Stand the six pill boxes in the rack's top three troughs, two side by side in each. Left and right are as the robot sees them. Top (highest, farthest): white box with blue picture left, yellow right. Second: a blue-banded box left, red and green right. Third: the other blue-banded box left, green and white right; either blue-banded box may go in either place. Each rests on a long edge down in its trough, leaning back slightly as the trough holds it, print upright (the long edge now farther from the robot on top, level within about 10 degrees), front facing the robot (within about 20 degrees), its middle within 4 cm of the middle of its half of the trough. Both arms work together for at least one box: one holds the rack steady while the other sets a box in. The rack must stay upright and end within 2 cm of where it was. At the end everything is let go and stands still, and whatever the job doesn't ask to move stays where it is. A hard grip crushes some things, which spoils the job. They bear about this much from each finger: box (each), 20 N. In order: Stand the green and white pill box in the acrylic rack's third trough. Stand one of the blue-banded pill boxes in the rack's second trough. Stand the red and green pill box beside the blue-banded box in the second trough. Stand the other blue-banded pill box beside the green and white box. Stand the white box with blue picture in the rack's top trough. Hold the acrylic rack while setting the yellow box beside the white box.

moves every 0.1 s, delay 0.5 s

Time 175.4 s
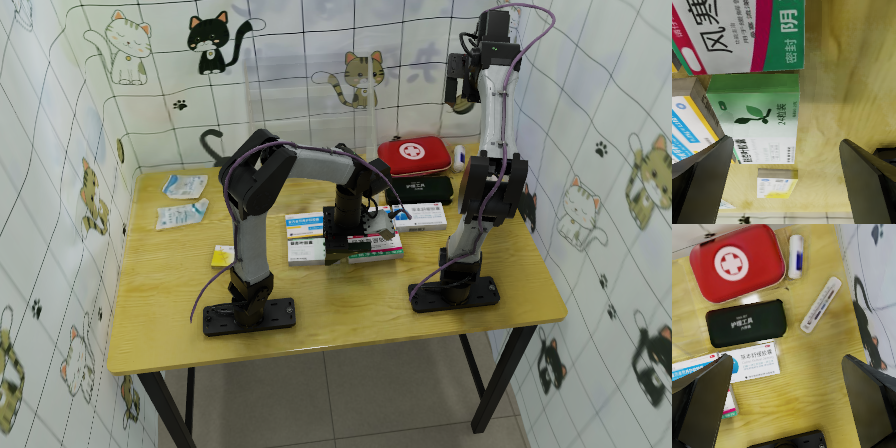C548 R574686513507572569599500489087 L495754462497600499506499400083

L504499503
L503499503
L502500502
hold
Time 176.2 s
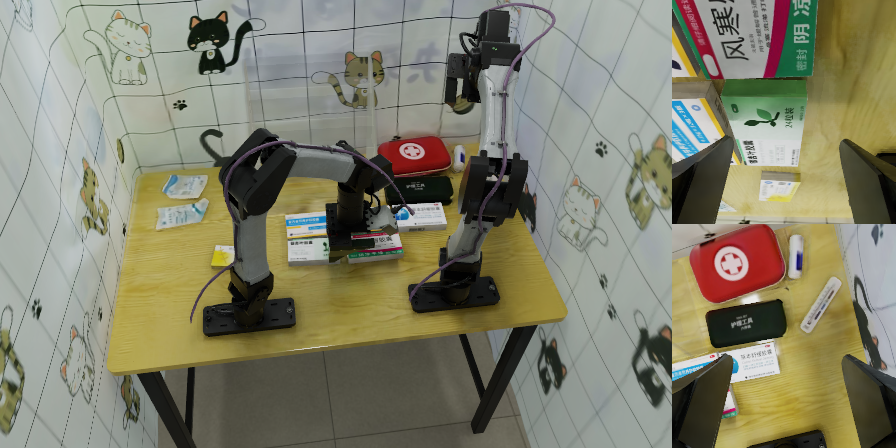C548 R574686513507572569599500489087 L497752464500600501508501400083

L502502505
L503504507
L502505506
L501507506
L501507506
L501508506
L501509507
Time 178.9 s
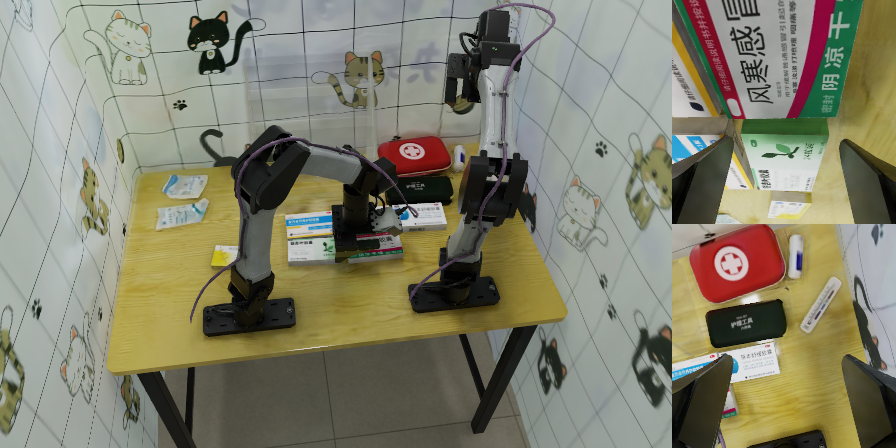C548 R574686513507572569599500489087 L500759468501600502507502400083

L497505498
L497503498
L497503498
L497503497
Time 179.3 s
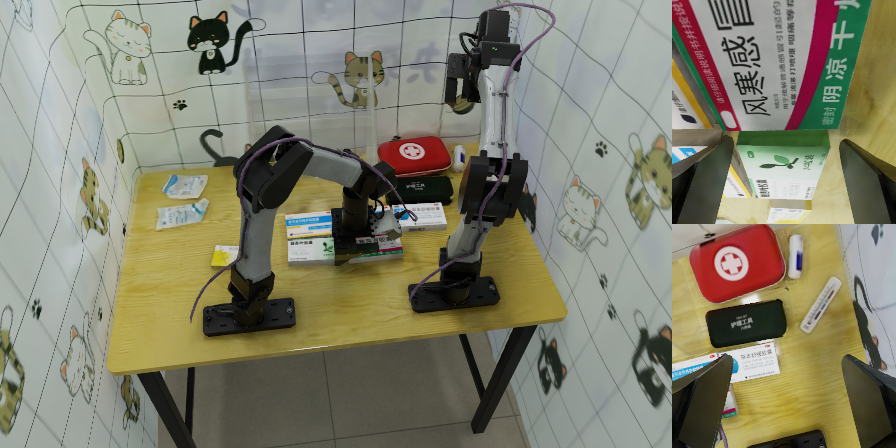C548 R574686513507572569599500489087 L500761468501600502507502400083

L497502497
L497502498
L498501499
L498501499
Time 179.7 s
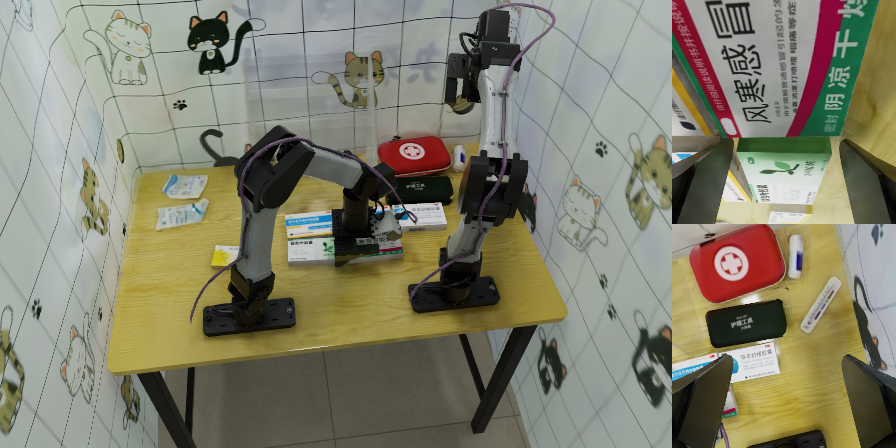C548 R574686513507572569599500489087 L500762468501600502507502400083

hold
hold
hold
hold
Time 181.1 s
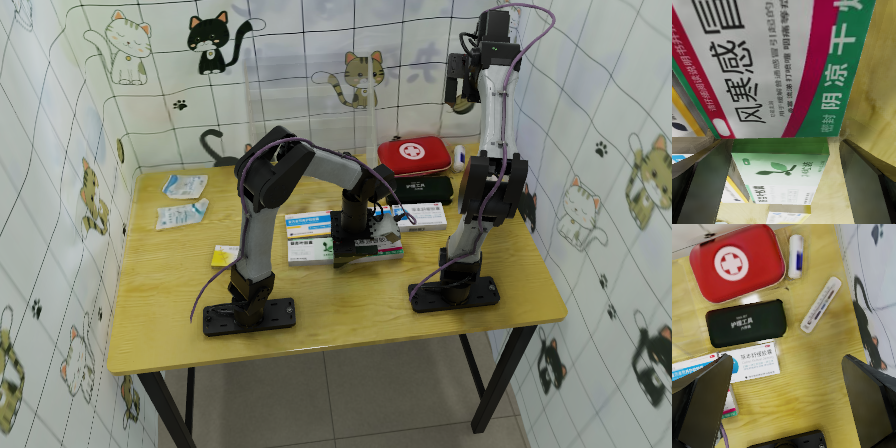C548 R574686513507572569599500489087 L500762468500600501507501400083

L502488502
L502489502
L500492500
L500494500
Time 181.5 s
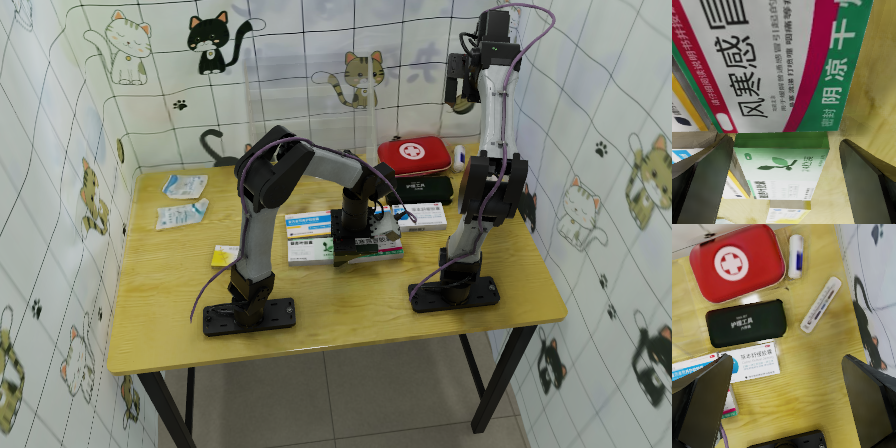C548 R574686513507572569599500489087 L500762468500600501507501400083

L500498500
L501502501
L501508501
L501514501
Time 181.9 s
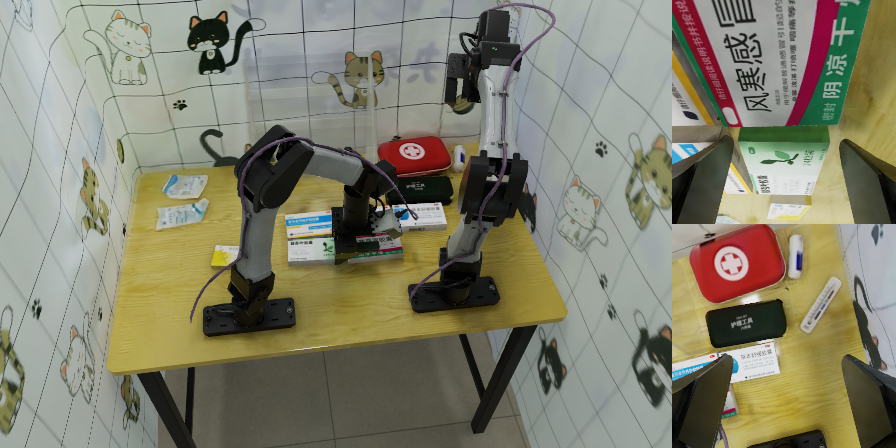C548 R574686513507572569599500489087 L500760468499600500507500400083

L501516501
L501518501
L500517500
L500516499
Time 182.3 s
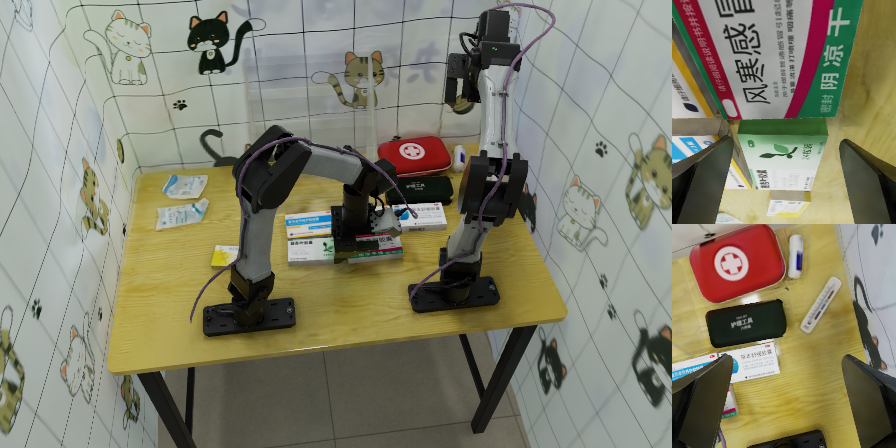C548 R574686513507572569599500489087 L500759468500600501507501400083

L499516499500500500494
L499516499500500501494
L498516498500500501489
L499515499500500500489
L499513498499500501489
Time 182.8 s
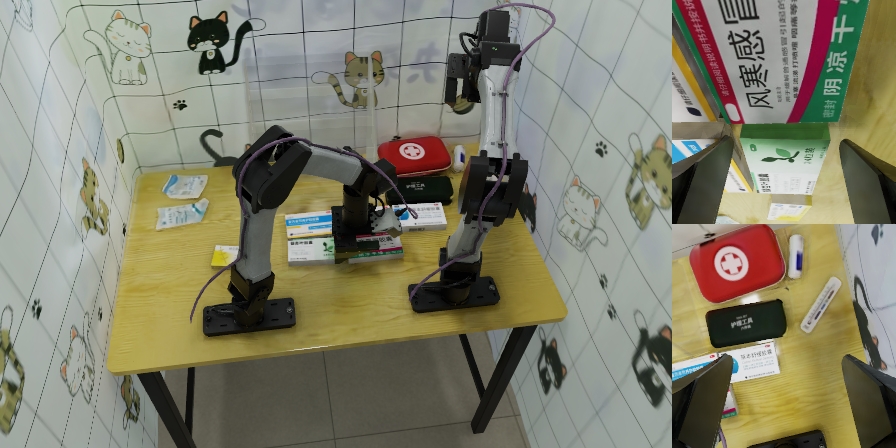C548 R574686513507572569599500489087 L500759469501600502507502400083

L500511499499500501489
L500506499499500501489
L500502499499500501489
L500491500500499500490
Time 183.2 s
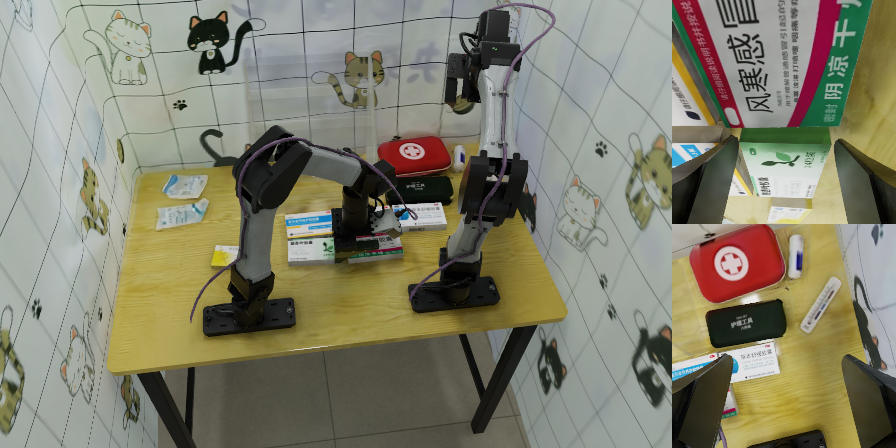C548 R574686513507572569599500489087 L500760468501600502507502400072

L500480501501499500494
L501470507507496498494
L502459514512494496494
L502450524519491494504
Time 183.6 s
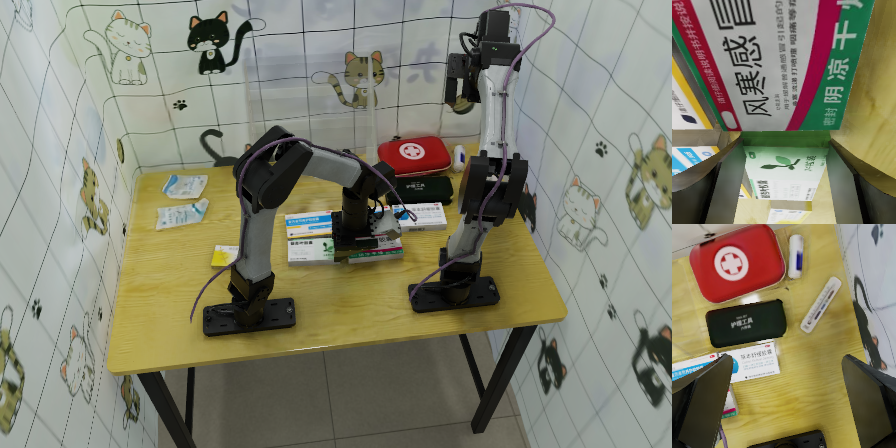C548 R574686513507572569599500489087 L500761468501600502507502400060

L502444533523489493500
L501443539525487493500
L500443542526485493500
L500442543527485493500
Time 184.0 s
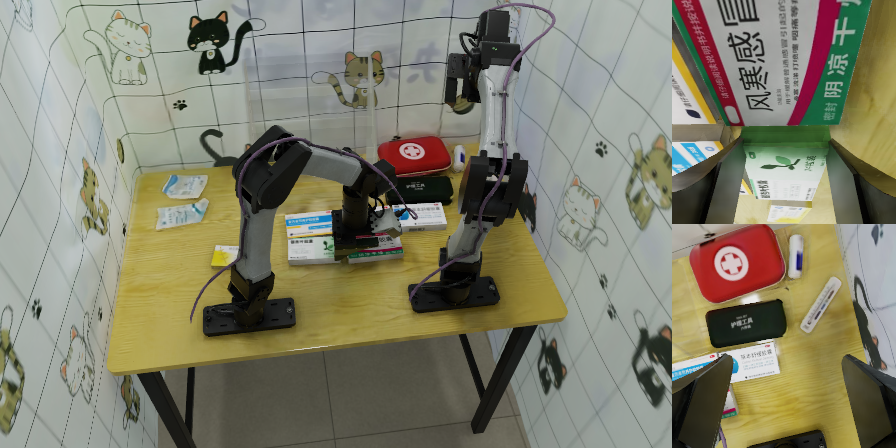C548 R574686513507572569599500489087 L501758469502600505508504400061

L501440545528485492500
L502437547530485491500
L503435549531485490500
L504432550532485489500
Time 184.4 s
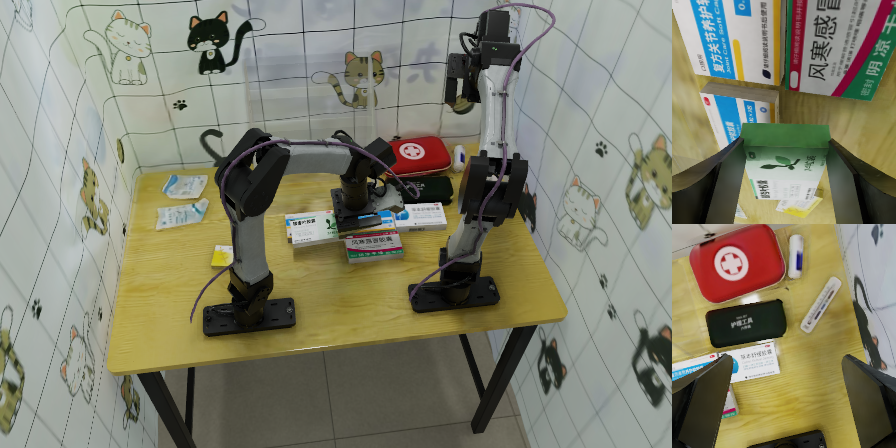C548 R574686513507572569599500489087 L502746477508597523517521404060

L505430551533485488500
L505428551534485487500
L505426551535485486500
L504438539528488488500
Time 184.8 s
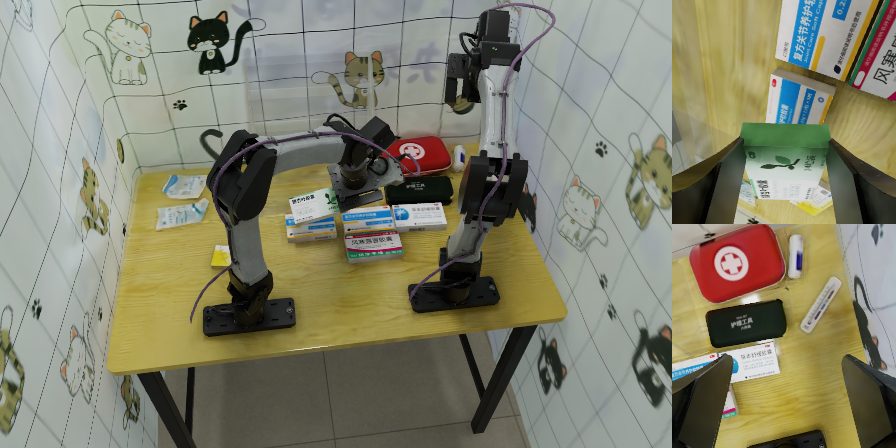C548 R574686513507572569599500489087 L502733488508590544528540413060

L504435539528487487500
L503432541530487487500
L504425547533486486500
L504424549534485486500
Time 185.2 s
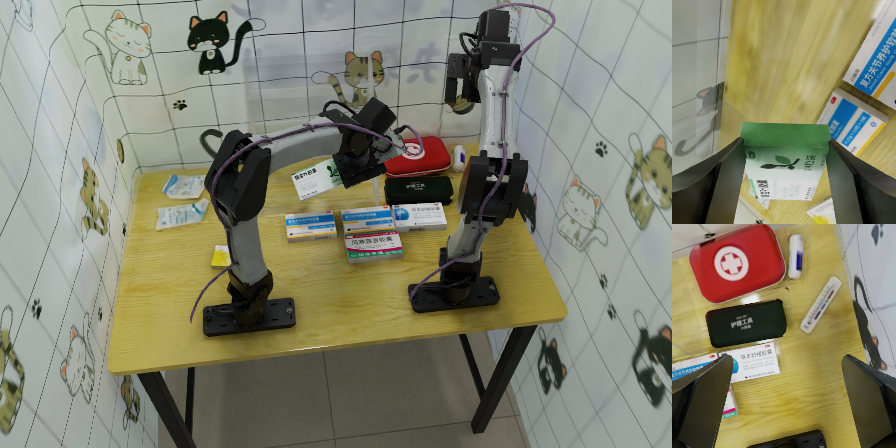C548 R574686513507572569599500489087 L503719502507574566540559430060

L504423550535485486500
L504426550534485487500
L503430546534485488500
L502430543534485487500
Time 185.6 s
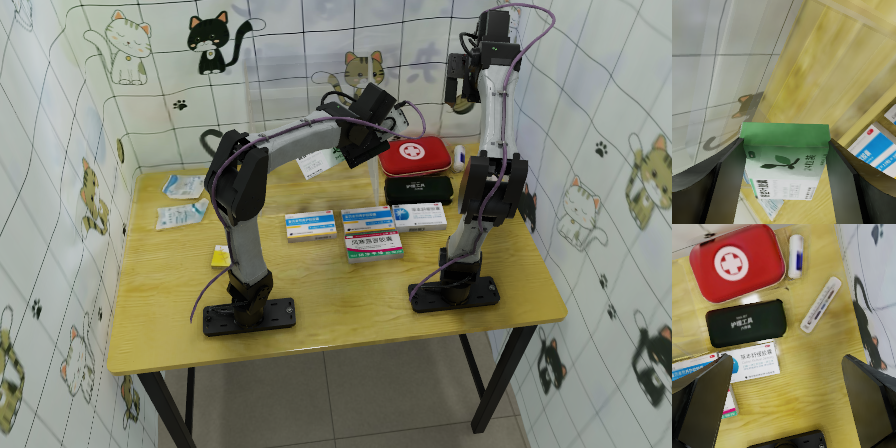C548 R575686513507572569599500489087 L504709509505561579549567444060

L500442533531487488500
L499452525526489489500
L497461517521491490500
L497473512516493492500
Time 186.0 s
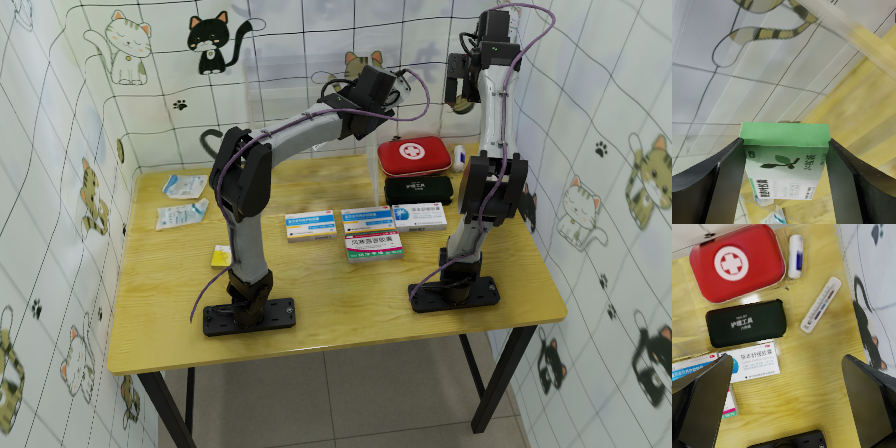C548 R575686513507572569599500489087 L505692524499536593561574472060

L497483508511495494500
L496492506508496495500
L497496505506496496500
L497496505506496497500
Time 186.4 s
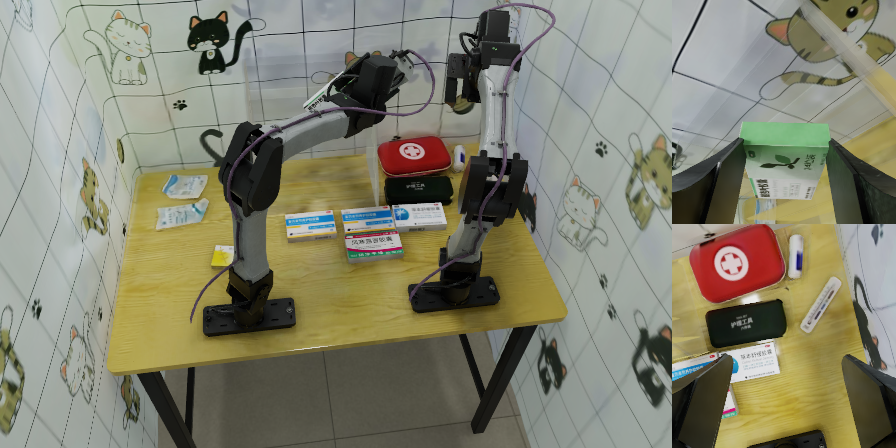C548 R575686513507572569599500489087 L506684532494518598566574490060

L498493504506497496500
L497492503506497496500
L497491503506497496500
L497491503505497496500
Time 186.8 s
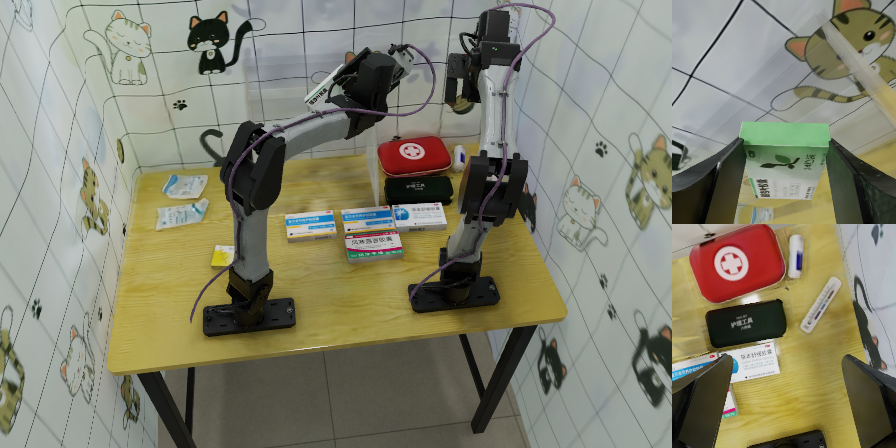C548 R575686513507572569599500489087 L506682533492512599569572497060

L497490503505497497500
L498492502505497497500
L499493502504498498500
L500496501
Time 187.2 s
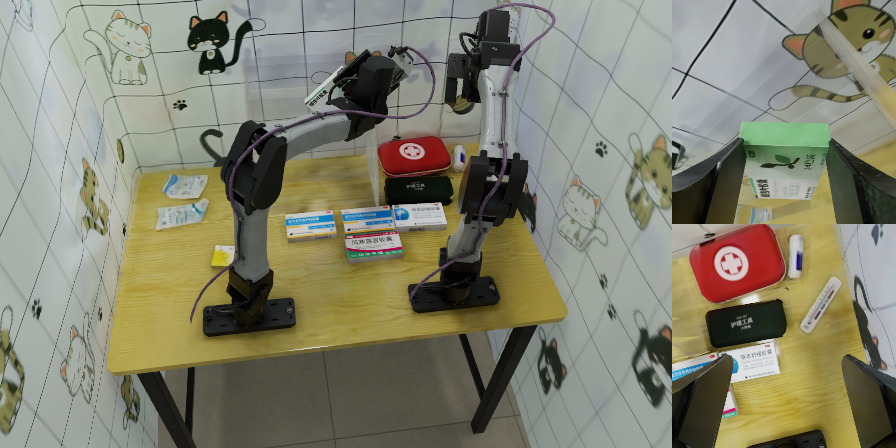C548 R575686513507572569599500489087 L506683534492511599569572497060

hold
hold
L501502500
L501503500
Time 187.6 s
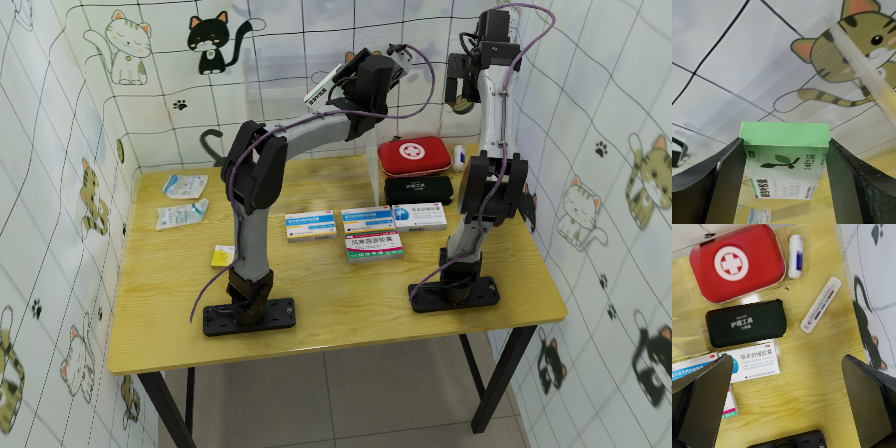C548 R575686513507572569599500489087 L506681534490508599570571501060

L501502500
hold
hold
hold
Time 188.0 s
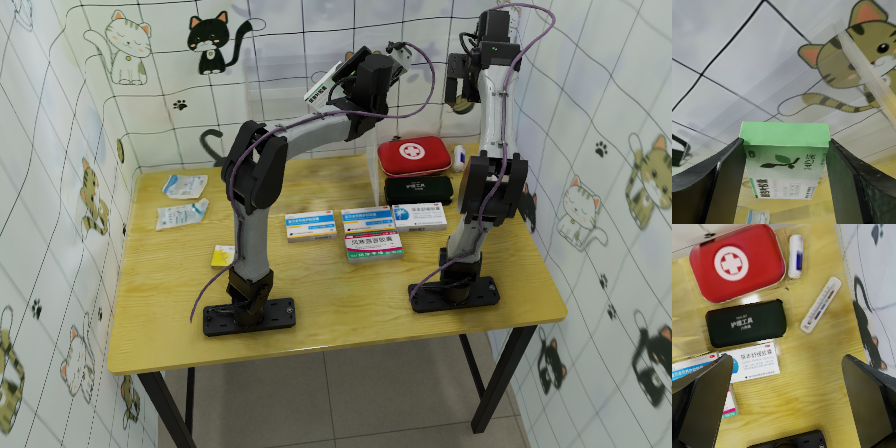C548 R575686513507572569599500489087 L505680535489506599571570504060

L501502499
L501503499
L502506499
L504507498499501501500
L505508498
L505508498500501501500
L504508499
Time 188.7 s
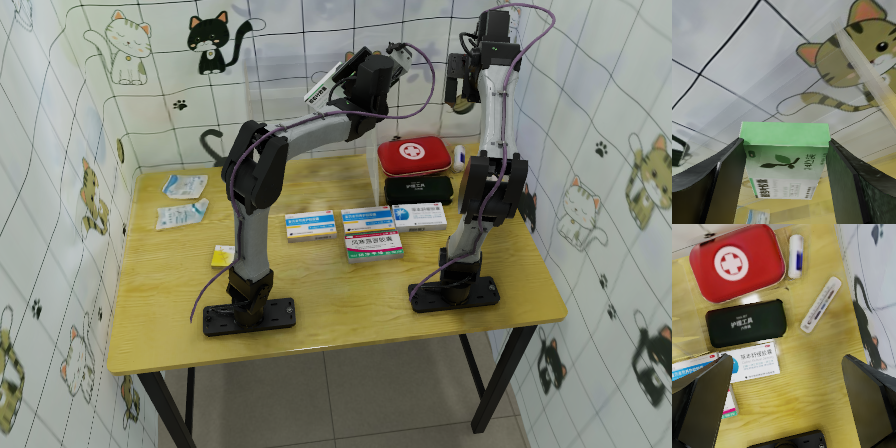C548 R575686513507572569599500489087 L505681535489507599571570503060

L504508498
L504509498
L504510497
L505514497
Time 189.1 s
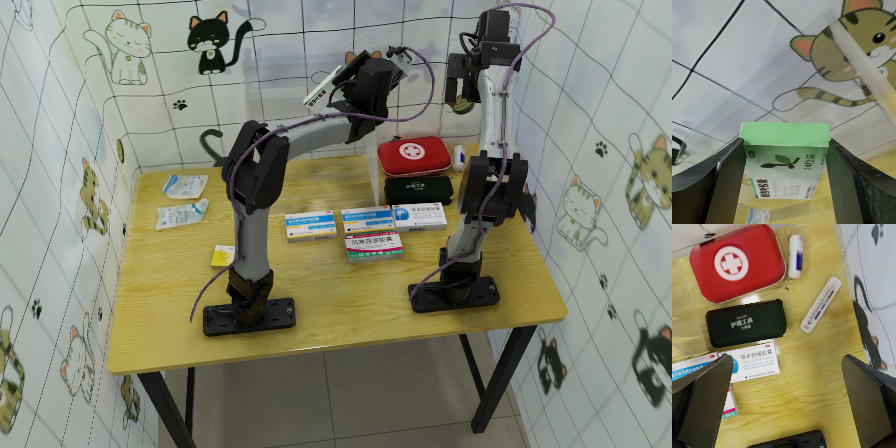C548 R575686513507572569599500489087 L505683534489508599570572502060

L505516497
L505519497
L505519497
L505518497
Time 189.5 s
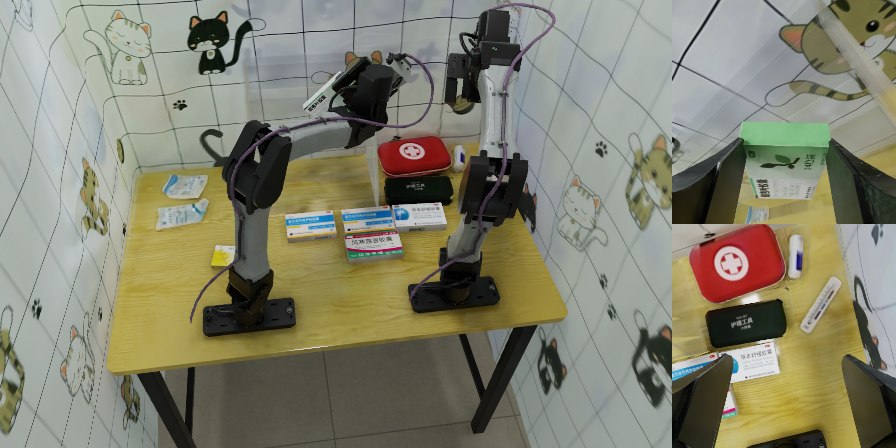C548 R575686513507572569599500489087 L505687534489509599569573502061

L506516497503500498500
L505513497503500498500
L505511497503500498500
L504506497503500498500
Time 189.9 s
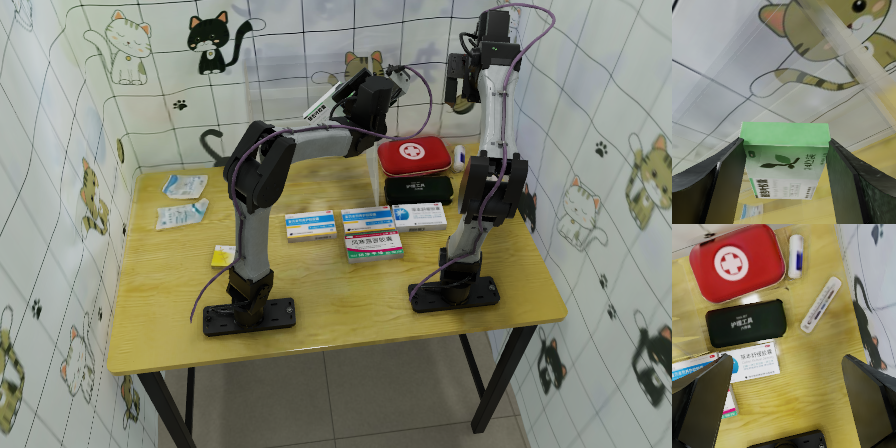C548 R575686513507572569599500489087 L505696534489510599568573501061

L504503498503500498500
L504501498
L505501498
L505501498
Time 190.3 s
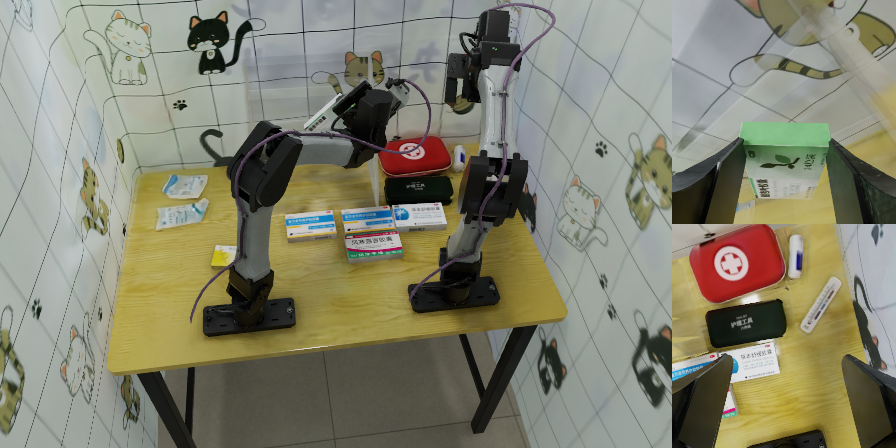C548 R575686513507572569599500489087 L505703533488509599568574501061

L505501498
L505501498500501499518
L506501498500501499518
L507501498500501499513
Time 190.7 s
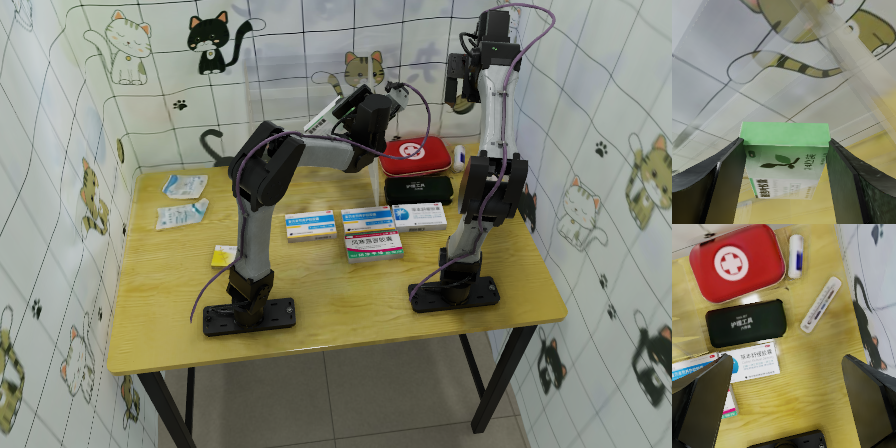C548 R575686513507572569599500489087 L505703533488507599568573503061

L506501499
L505499500
L505498500
L506498495
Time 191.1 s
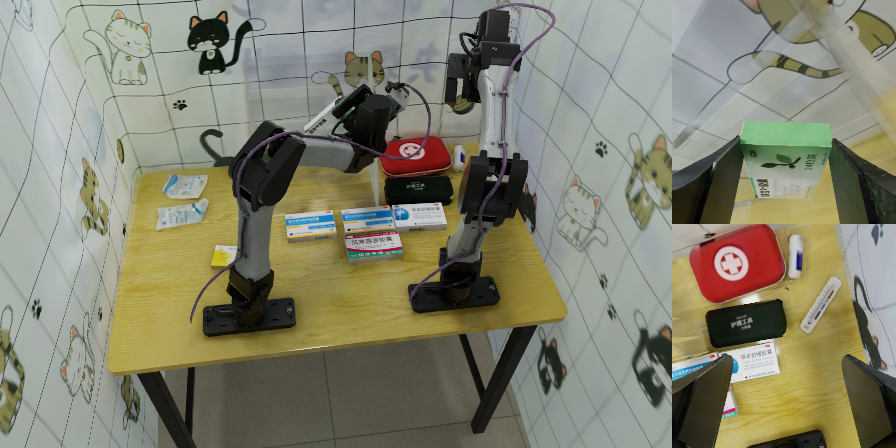C548 R575686513507572569599500489087 L506703533488507599568573503071

L508497490
L511496481
L511496474
L507495472
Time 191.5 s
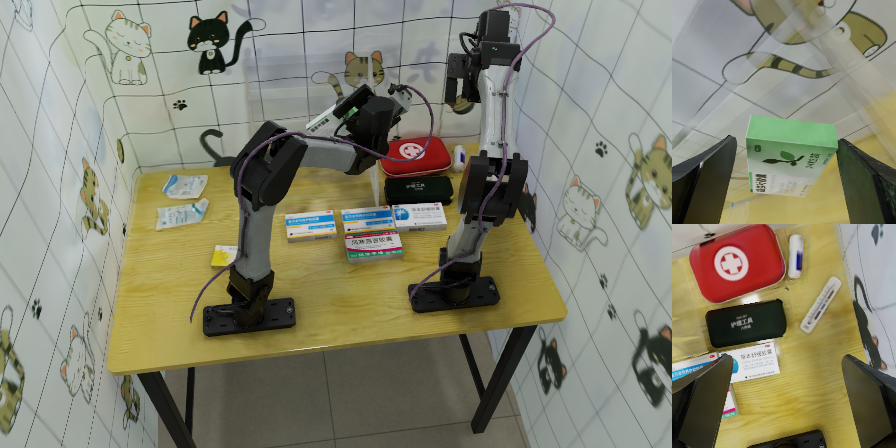C548 R575686513507572569599500489087 L507704532488507599568573503078

L503493472499498497500
R498503497498503502500 L492492481498498491500
R496506495497506503500 L483493488496497486500
R490516488494512506500 L475502494493497480510
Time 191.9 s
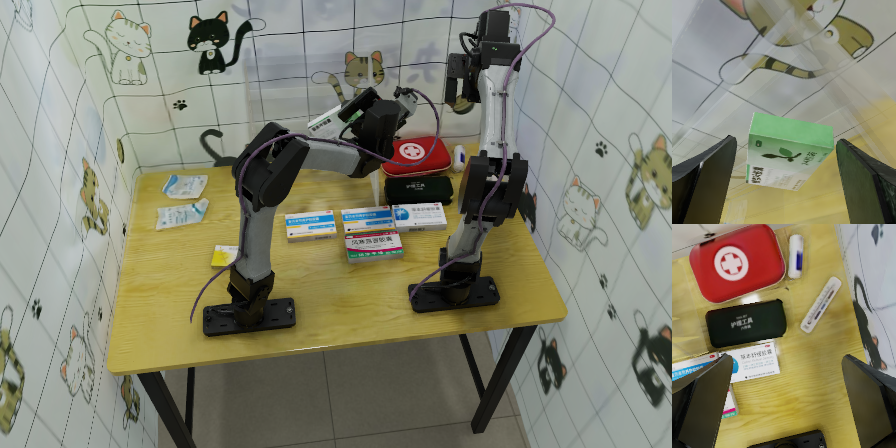C548 R575686513507572569599500489087 L511704529490507599568573502078

R485525481491518509500 L472511498490497476510
R479533475489521510500 L471517499488497475506
R479533470490523510500 L475519497487498475500
R484524472493521508500 L484515493489500479500
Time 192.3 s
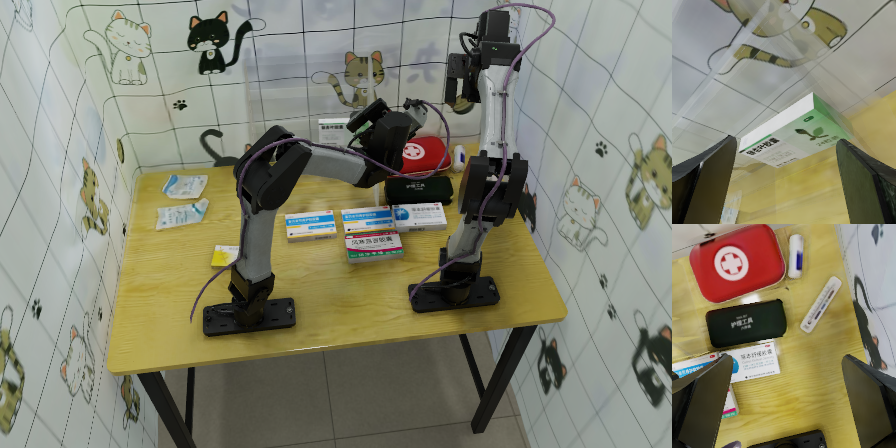C548 R575686513508572569599501488087 L515706522491509599569572500078

R485523472494521508500 L485513491489499479500
R484524472494522508500 L484513489488498479500
R485524474494520507500 L484510490489497481500
R485525473493521507500 L483509488489496480500
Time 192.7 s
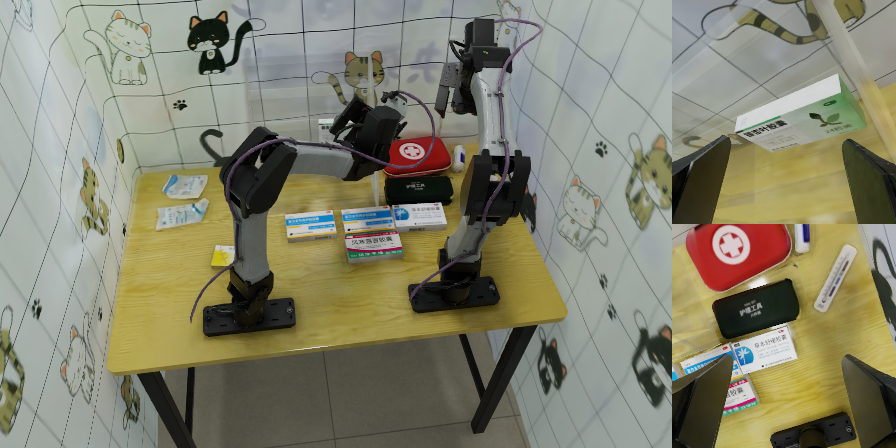C548 R568696508511580558596507473087 L506710522487519597584554500087

R485526472493522507500 L483510485488495480500
R486524473493520506500 L484508485489496482500
R486525472493520506500 L483508483489494481500
R485526471492522507500 L482509482488493480500
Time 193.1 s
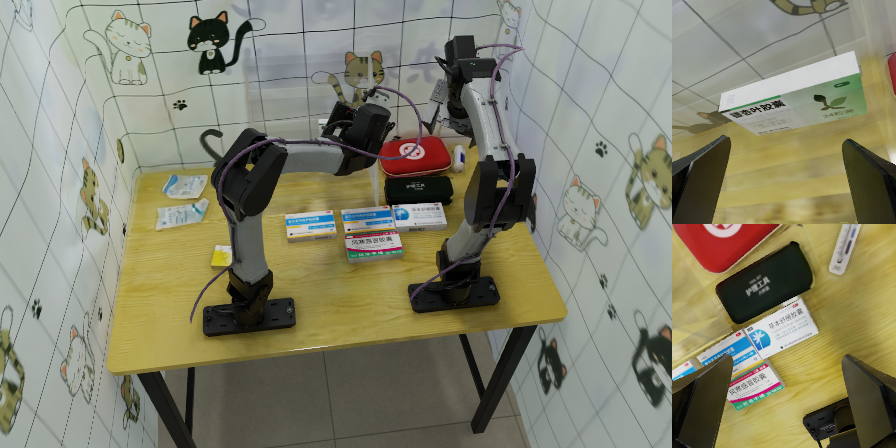C548 R563703502513585551590511459087 L503714521488528595591541499087

R487524472493519506500 L484508482489494482500
R486525471492520506500 L483508480489492482500
R484527471492521507500 L484509478488491481500
R487523474493518506500 L485507480489492483500
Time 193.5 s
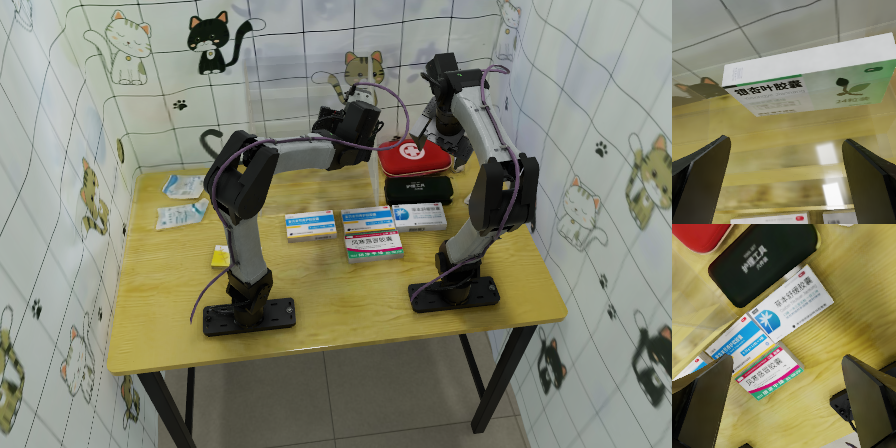C548 R557711496514590542582513444087 L498718519488538592597526502087

R486524473493519506500 L483508477488490481500
R484524472492519507500 L482510474487488480500
R481526470492519508500 L481511470486486478500
R482525472492519509500 L481512468485484478500
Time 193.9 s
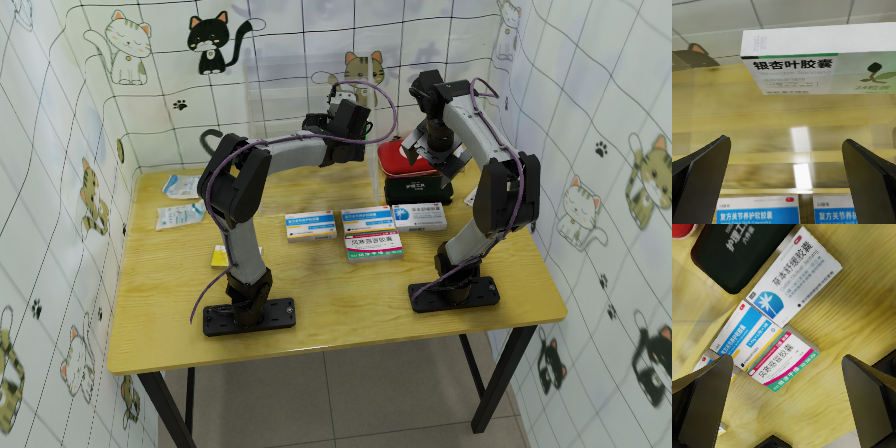C548 R551719490514593533570514430087 L494721517488548587599511508087

R482523475493518508500 L482513466485483478500
R482521478494517508500 L482513465484482478500
R484519481494515508500 L483513464484481478500
R486517483495514507500 L483512463484480478500
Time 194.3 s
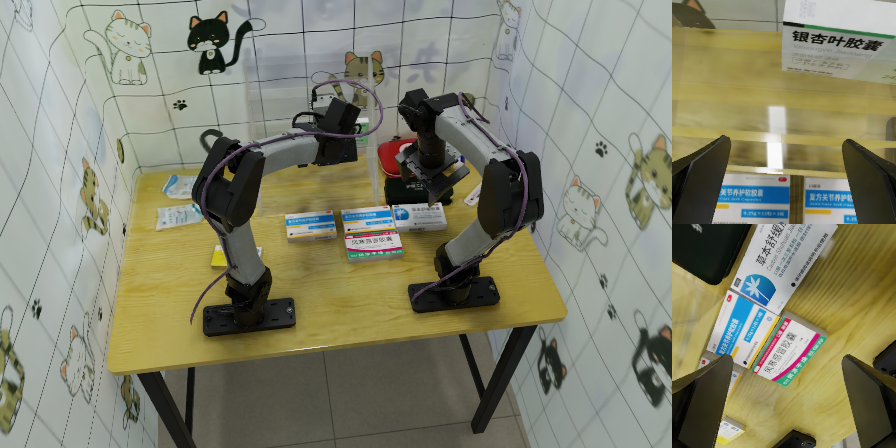C548 R546728484514596524557512419087 L490725513487557581598496518087

R488515485496512506500 L485512462485479479500
R488514486496511506500 L486513462484479480500
R490514486496510505500 L487513462484478480500
R490514486496509505500 L487513462484477481500
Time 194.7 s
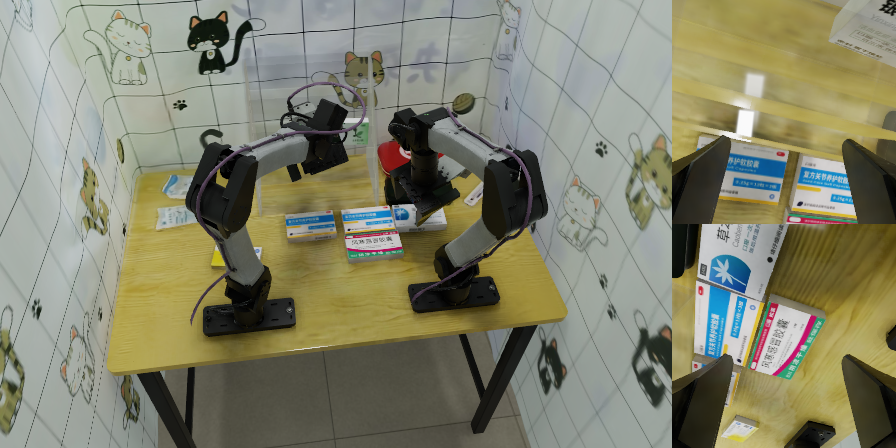C548 R542736477511598514544508411087 L485729506486568572591481536087

R491513486496508505500 L487512461485476482500
R491513487496508505500 L488511460485476482500
R493511489496507504500 L489511460485476483500
R494509489496506504500 L489512460485475483500
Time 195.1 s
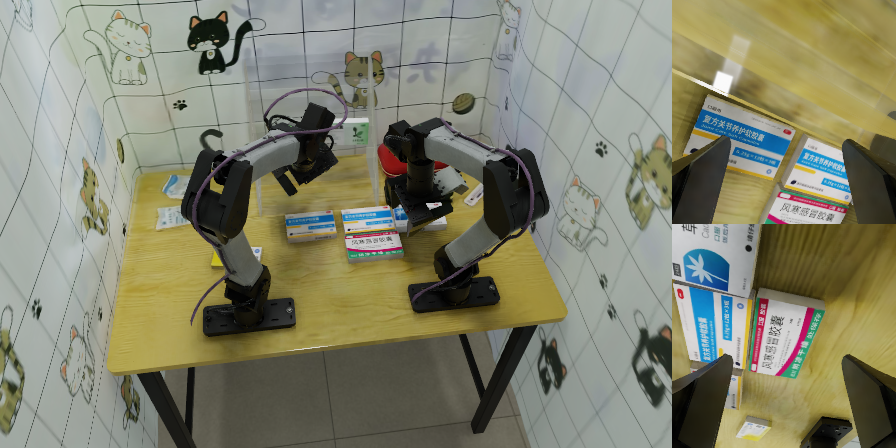C548 R538741474508599510534506406087 L481733499486578561578471555087

R495508489496506503500 L490512461484475484500
R495509488496505503500 L490511461484474484500
R496509488496505502500 L491509461484474485500
R496510488496505502500 L492508459484474485500
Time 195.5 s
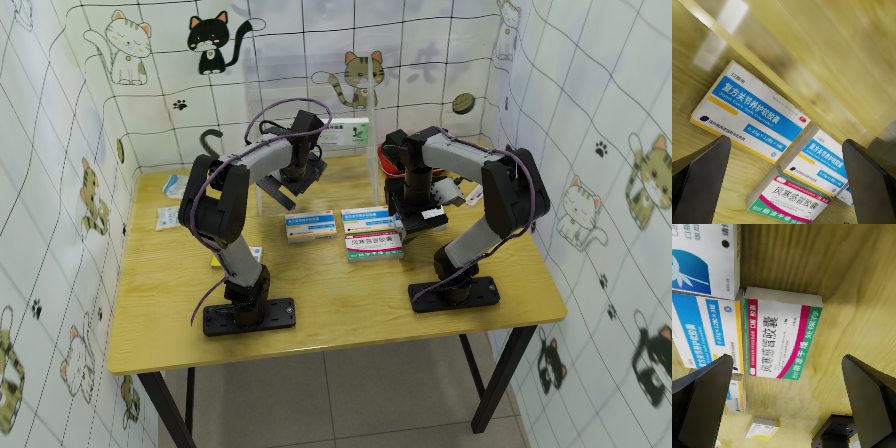C548 R536746472505600506526505404087 L477738492487586549559467574087

R496510489496505502500 L493509461484473486500
R496509489495505502500 L493510464484474487500
R497507490496504502500 L495507469486480490500
R498506490496503501500 L496507474487483491500
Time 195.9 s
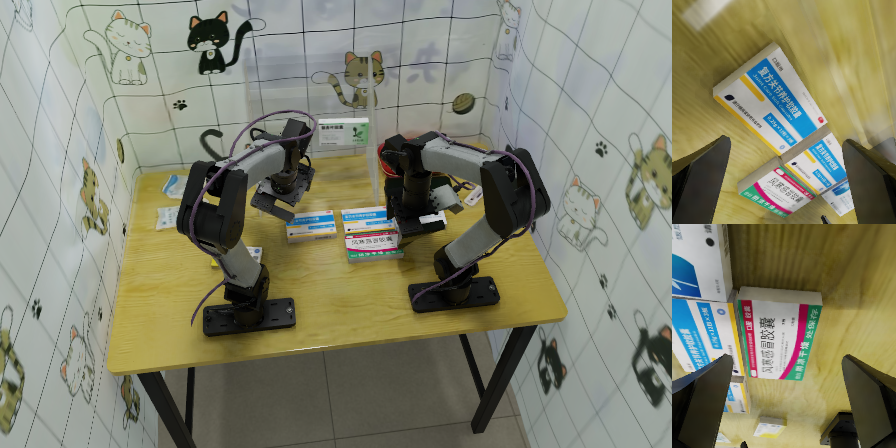C548 R535748471502600505521504402087 L474742485489593535532470590087

R500507489496502501500 L497507477489485492500
R500506489496501500500 L497509478489487493500
R500506489496501500500 L498509479489488494500
R500504490496501500500 L499506482490490494500
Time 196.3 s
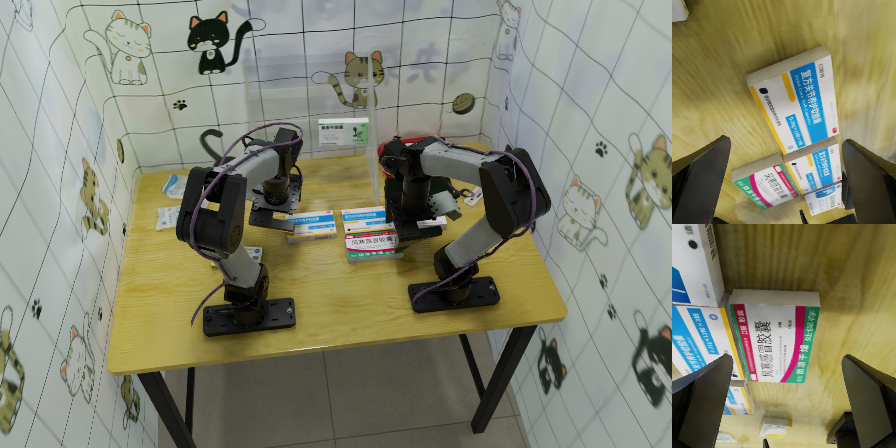C548 R534750470500600504517504402087 L472746479492596525511475596087

R501504490496501500500 L499507484491491495500
R501504490495500500500 L498508485491492495500
R501504489495500499500 L499508486492493496500
R502504489495500499500 L500505488493495496500
